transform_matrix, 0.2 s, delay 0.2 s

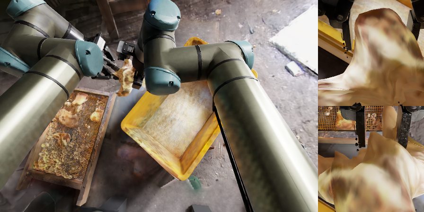R 605 96 427, -4 38 -93, 99 -10 -8, 60. L 616 179 438, -10 -44 -89, -99 9 7, 31. Camera 353 -44 967, 25 8 -96, 7 -100 -6
right matrix: 0.118 0.992 -0.037 0.605 0.921 -0.096 0.377 0.096 0.371 -0.078 -0.925 0.427; gripper: 0.060
left matrix: -0.054 -0.993 -0.105 0.616 -0.895 0.095 -0.436 0.179 0.443 0.070 -0.894 0.438; gripper: 0.031

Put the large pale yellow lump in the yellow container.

right matrix: 0.128 0.991 -0.033 0.611 0.920 -0.107 0.377 0.071 0.370 -0.079 -0.926 0.437
left matrix: -0.066 -0.992 -0.108 0.624 -0.895 0.107 -0.434 0.151 0.442 0.068 -0.895 0.447; gripper: 0.030
